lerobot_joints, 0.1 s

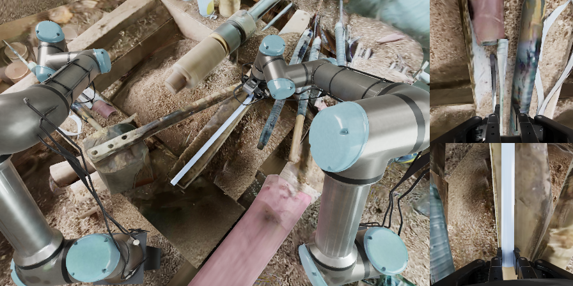R joints 101 -59 96 -132 -85 52, 612 -103 54, 7 10 -99, 64 75 12, 20. L joints 95 -56 87 -129 -71 -42, 686 672 93, 10 34 -94, -76 63 15, 23. Camera -17 48 968, 42 1 -91, -2 -100 -2
{"right_j1.pos": 101.1, "right_j2.pos": -58.7, "right_j3.pos": 95.7, "right_j4.pos": -131.8, "right_j5.pos": -84.8, "right_j6.pos": 52.0, "right_grip.pos": 22, "left_j1.pos": 95.2, "left_j2.pos": -55.6, "left_j3.pos": 86.6, "left_j4.pos": -129.2, "left_j5.pos": -70.7, "left_j6.pos": -42.0, "left_grip.pos": 27}

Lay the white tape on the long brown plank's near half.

{"right_j1.pos": 101.0, "right_j2.pos": -58.6, "right_j3.pos": 95.6, "right_j4.pos": -131.7, "right_j5.pos": -84.7, "right_j6.pos": 52.0, "right_grip.pos": 4, "left_j1.pos": 95.2, "left_j2.pos": -55.6, "left_j3.pos": 86.6, "left_j4.pos": -129.2, "left_j5.pos": -70.7, "left_j6.pos": -42.0, "left_grip.pos": 26}
